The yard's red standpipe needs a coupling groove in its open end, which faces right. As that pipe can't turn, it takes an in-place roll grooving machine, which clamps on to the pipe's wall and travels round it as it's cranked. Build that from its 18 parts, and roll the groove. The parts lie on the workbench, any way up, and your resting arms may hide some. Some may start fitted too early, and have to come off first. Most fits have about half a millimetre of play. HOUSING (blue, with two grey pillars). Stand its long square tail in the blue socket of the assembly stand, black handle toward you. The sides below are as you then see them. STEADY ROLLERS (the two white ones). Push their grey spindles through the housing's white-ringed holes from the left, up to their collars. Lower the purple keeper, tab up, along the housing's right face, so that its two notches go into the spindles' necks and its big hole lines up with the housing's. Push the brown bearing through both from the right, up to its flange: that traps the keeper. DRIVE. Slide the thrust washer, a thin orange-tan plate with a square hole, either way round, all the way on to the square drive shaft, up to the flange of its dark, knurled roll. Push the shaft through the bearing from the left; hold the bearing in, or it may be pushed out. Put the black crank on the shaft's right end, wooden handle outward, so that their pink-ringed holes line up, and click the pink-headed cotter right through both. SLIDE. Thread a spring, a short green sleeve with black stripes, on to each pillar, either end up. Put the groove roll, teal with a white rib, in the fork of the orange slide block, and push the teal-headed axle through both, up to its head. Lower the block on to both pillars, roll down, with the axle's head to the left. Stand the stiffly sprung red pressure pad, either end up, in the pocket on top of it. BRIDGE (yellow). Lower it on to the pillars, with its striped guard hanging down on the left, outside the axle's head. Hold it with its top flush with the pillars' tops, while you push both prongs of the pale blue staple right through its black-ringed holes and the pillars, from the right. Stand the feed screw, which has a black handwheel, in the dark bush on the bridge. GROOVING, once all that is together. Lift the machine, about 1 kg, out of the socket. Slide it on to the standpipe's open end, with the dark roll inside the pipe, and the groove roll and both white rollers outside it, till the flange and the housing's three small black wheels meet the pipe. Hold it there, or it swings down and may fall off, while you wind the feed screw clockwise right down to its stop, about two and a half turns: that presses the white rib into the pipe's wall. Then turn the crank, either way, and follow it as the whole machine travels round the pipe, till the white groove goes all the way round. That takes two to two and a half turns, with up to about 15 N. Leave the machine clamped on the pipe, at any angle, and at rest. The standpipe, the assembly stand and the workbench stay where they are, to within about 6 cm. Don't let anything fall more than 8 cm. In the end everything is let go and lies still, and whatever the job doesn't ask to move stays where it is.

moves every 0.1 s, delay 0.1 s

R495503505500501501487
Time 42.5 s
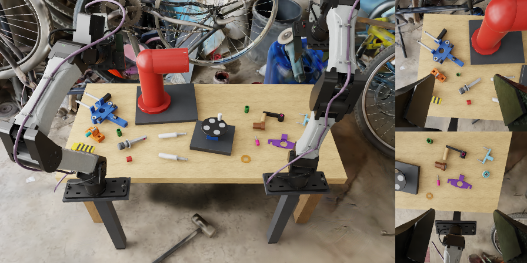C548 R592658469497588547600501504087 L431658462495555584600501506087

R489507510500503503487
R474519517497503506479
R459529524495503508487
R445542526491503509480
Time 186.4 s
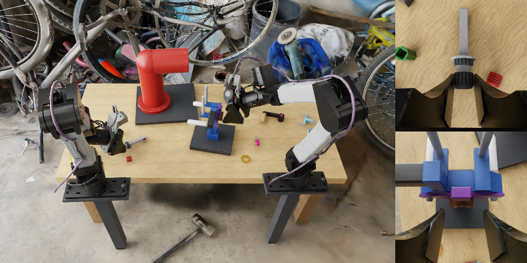C548 R528712458416551519522500598057 L433741443561564547565494424028

R526519464479508492500 L504472522508500500490
R527524454471514488500 L511462537514501500490
R526529442462523482500 L530447550521506498490
R526533435456532477500 L543436559527508495490
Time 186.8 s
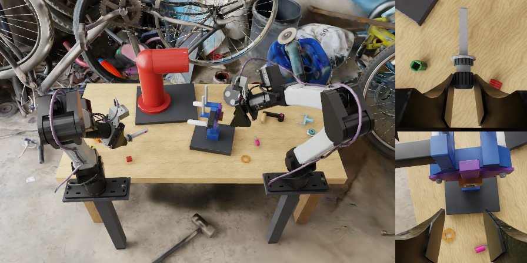C548 R535712450422559519532513594057 L437733450563560549561502420028

R526536433454537473500 L554428557529511491490
R531535438455541469500 L559423553528511488490
R536532451460544465500 L562420547527513486490
R538526462465544462500 L565418542527514484490
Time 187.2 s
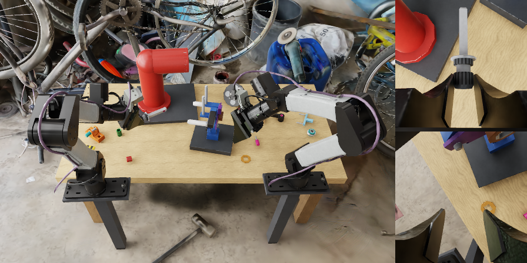C548 R539719431443582511563535569057 L456715462576542549546517413028

R535515482473544460500 L567421536525516483490
R533509496479544459500 L569422531524518482490
R525508516487540463500 L570420526523519481490
R519509529493536467500 L571418523523520481490
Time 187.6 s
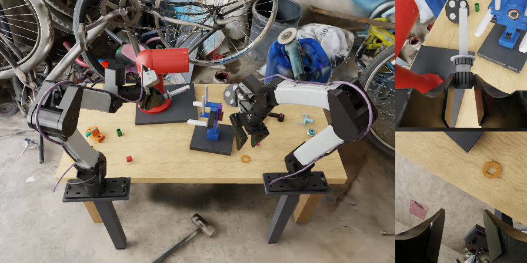C548 R544722432480598506594517528057 L481695472591520537531528409028

R511524528497525477500 L571419516522522480490
R507537522500516485500 L571420512522523480490
R512537505498509489500 L567427506520523481490
R516532497496505490500 L565433502518523482490
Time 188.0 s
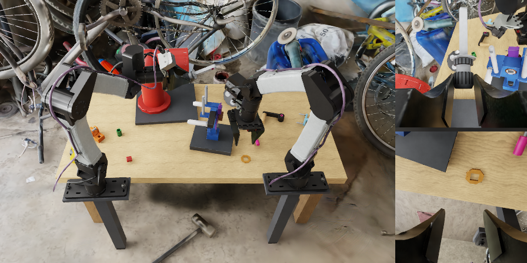C548 R544729437494600505599506515057 L504676476599500515514539409028

R516522494496504492500 L554444500515520485490
R515516494497503493500 L546455499513517487490
R513512495498503493500 L531469500509512491490
R513511495498503493500 L522480502506507493490
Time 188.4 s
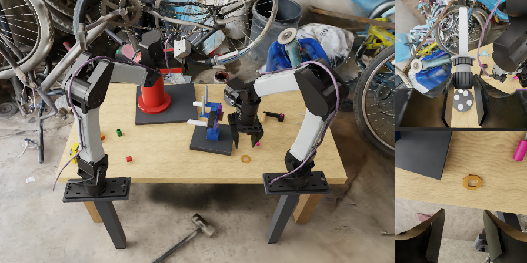C548 R544731437495600504599505514057 L518666476599490497502546411028

R513511494498503493500 L511486502505504495490
R513511494497502493500 L506489503504501496490
R512509495497502494500 L504490503504500496490
R508506497498501496500 L504489504504499496490
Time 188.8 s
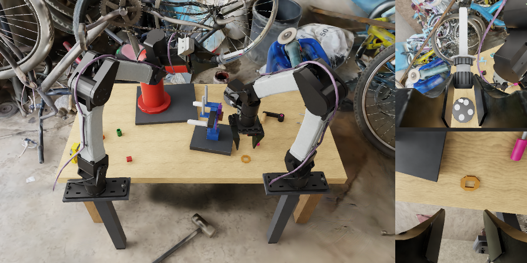C548 R546733436498600503599501513057 L519665475599490494500546411028

R505502498 L504489504504499496490
R503501498 L503490505504499496490
R502500498 L503491504503499496490
R501500498 L501495503502499497490
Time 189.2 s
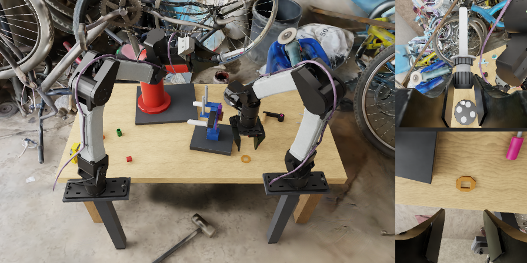C548 R547734436500600503599500512057 L520663476599487494500549413028

L501497502
L500498502
L500499502
L500501502
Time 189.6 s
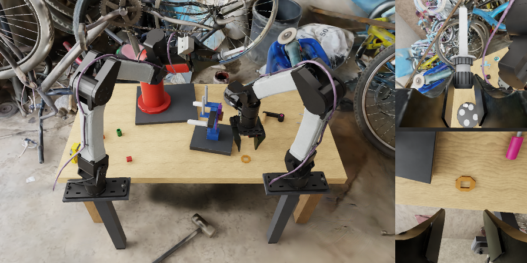C548 R547734436500600503599500512057 L520662475599486493501550413028

L500501503
L500501502
L500501502
hold
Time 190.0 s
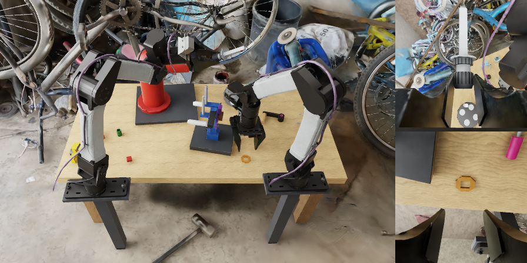C548 R547734436500600503599500512057 L520663476599486494502549413028

hold
hold
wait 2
R497505504502503501500
R494510510504505503500
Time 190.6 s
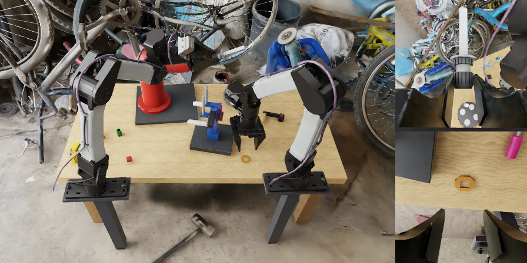C548 R548734436501600502599499512057 L520663476599486494502549413028

R494521511504505503500
R493529512505503504500
R493528510505502503500
R493523510505501503500
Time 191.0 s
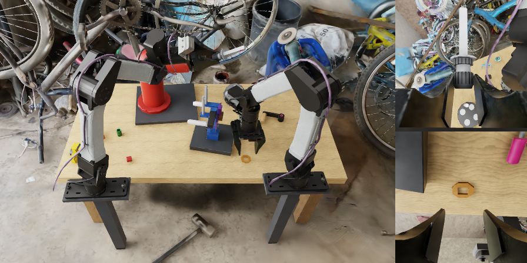C548 R549741435502600500600498508057 L520663476599486494502549413028

R492518511505501504495
R493516510505500503495
R496514507503500502500
R497512504502500501500
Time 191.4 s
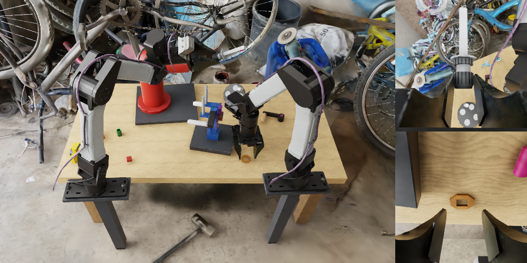C548 R549747435503600500600497508053 L520663476599486494502549413028

R497508505503500502500
R497505506503500502500
R495503507504500503500
R495502507504500503500
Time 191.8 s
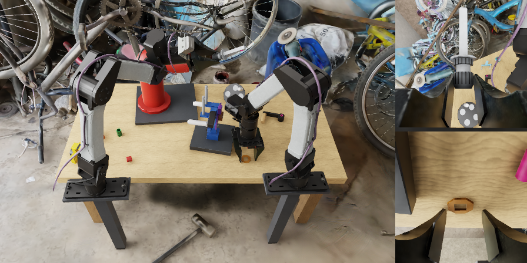C548 R549748434503600499600497508053 L520663476599486494502549413028

R495502507504500503500
R495502507503500502500
R495501507503500502500
R497501505
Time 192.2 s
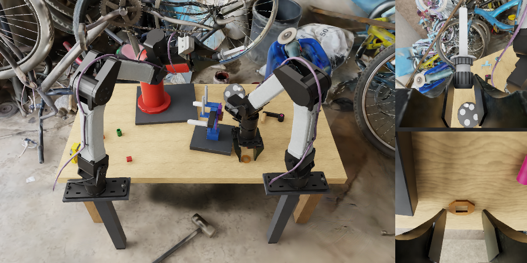C548 R549748435502600501600498508053 L520663476599486494502549413028

R498501503
hold
hold
hold
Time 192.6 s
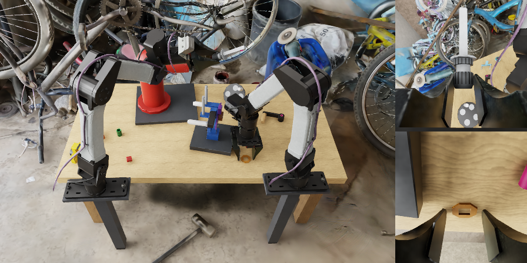C548 R548748436501600502600499508053 L520663476599486494502549413028

hold
R501500499500500499460
R501500499500500499460
R501500499500500499464
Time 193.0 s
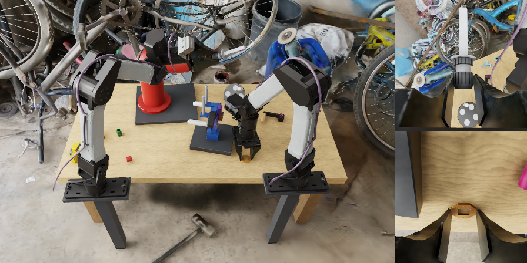C548 R548748436501600503600499508036 L520663476599486494502549413028

R501500499499500500465
R500500499499500500465
R500500499499500500465
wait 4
R504493495498500499490
R507487490496500497490
R505480493497499498490
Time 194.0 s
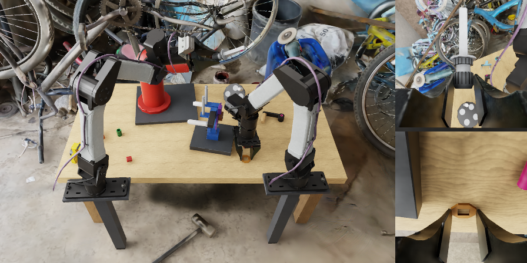C548 R549748436502600501600498508036 L520663476599486494502549413028

R501474498500499500490
R495466506506494507490
R492461510510490511490
R499444501509476514490
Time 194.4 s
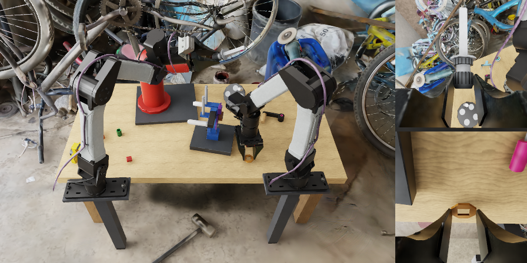C548 R549740436498600506599501512036 L520663476599486494502549413028

R507432488506464514490
R511421481506453514490
R509416480507446514490
R505411487512444515490
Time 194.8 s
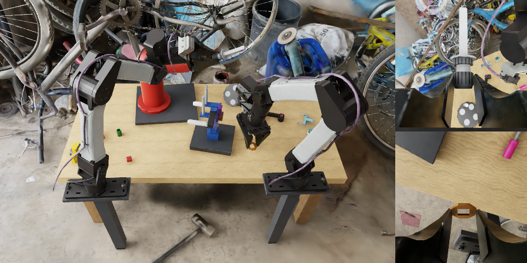C548 R551717435479597512586512550036 L520663476599486494502549413028

R502410492516443516490
R499408500521444516490
R496406505526446516490
R492405512532448516490
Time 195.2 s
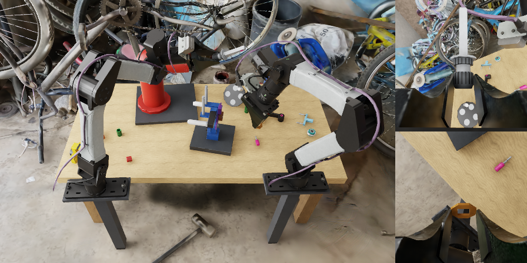C548 R551689439458589518551507586036 L520663476599486494502549413028

R489403516537450517490
R485403525541453517490
R482404533544457517490
R480418542540463516490
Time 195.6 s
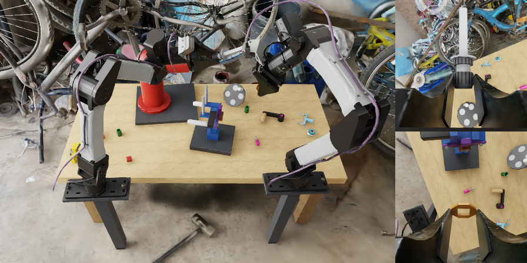C548 R549660450437572529518477596036 L520663476599486494502549413028

R480429547536467515490
R480445543529473513490
R480455537523477511490
R480470519516484508490
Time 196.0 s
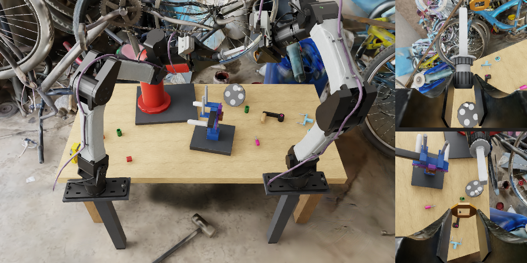C548 R546649466426560529502459591036 L520663476599486494502549413028

R481478507512489506490
R485482498509493505490
R487481498510494505490
R488481499510494505490
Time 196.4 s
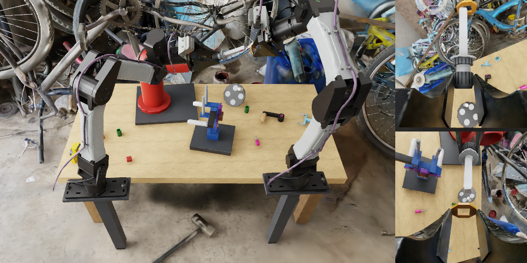C548 R545649468424560527500459591036 L520663476599486494502549413028

R489481499510494505490
R489482499509495505490
R489482499509495505490
R491483498508495504490
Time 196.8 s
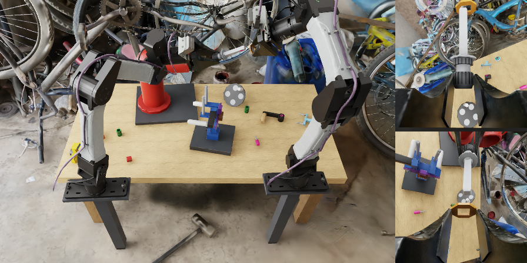C548 R544648468423558527499457590036 L520663476599486494502549413028

R495486497507497503490
R498489497505498502490
R499492498504499501490
R499496499
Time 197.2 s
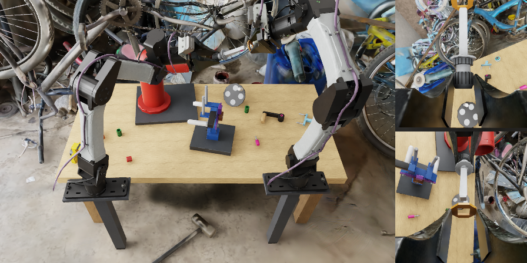C548 R543645467421554528498452588036 L520663476599486494502549413028

hold
hold
hold
hold
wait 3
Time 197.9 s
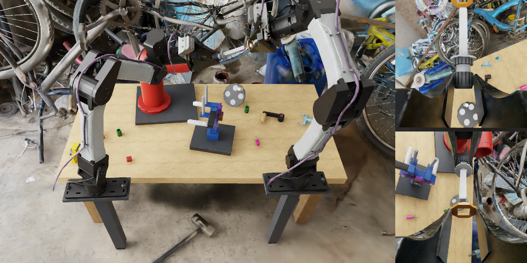C548 R542644467420554528498451587036 L520663476599486494502549413028

R501501501
R501502501
R501502501
R501502501
R501502501
R499502504501501500490
R498502507503502500490
R496504507503502499490
R495507505
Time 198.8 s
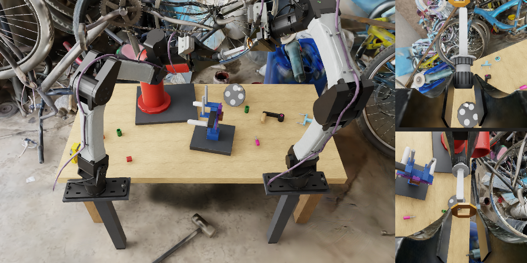C548 R541643469421553530497448585036 L520663476599486494502549413028

R495509501
R496510499
R498508497498502500490
R500505497
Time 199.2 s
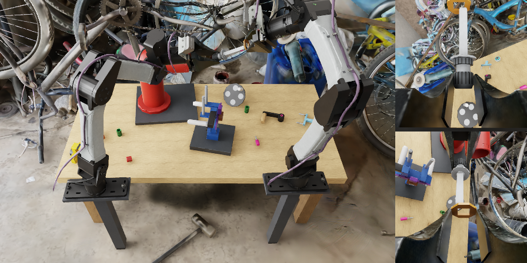C548 R539646469421554530496448585036 L520663476599486494502549413028

R501503497
R501503497
R501503497
R501504497
R501504497
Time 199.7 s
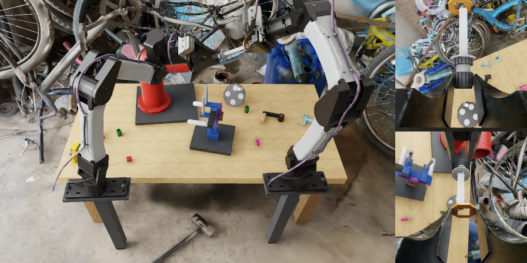C548 R539646469421554530497449586036 L520663476599486494502549413028

R501503498
hold
hold
hold
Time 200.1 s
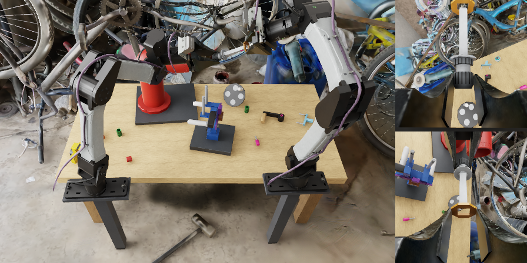C548 R540647468421554530498449586036 L520663476599486494502549413028

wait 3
R498500502
R496500504501500500490
R495501505
R494503505
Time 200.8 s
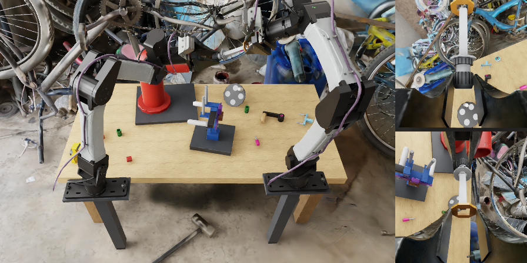C548 R539647469421554531498448586036 L520663476599486494502549413028

R494504505
R493505505
R493504505
R493505505
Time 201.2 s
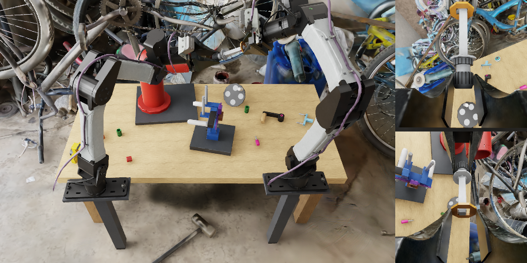C548 R536648469421554530498448586036 L520663476599486494502549413028

R494505503
R495506502499500500490
R497504502
R499501502
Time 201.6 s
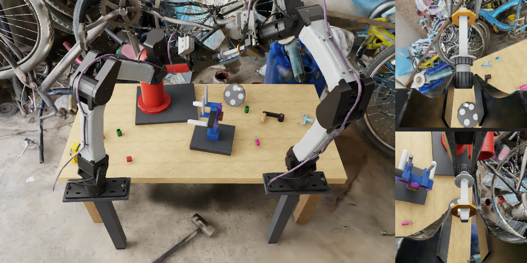C548 R535650469421554530497449586036 L520663476599486494502549413028

hold
hold
hold
R499500502498502501490
R498500503496504502490
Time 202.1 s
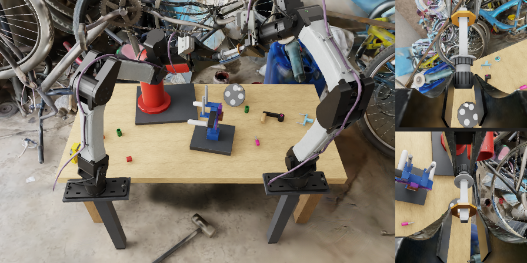C548 R535650470421554530499450586036 L520663476599486494502549413028

R496502504492507504490
R494503505488509505490
R491505506484511507490
R490507508481513507490
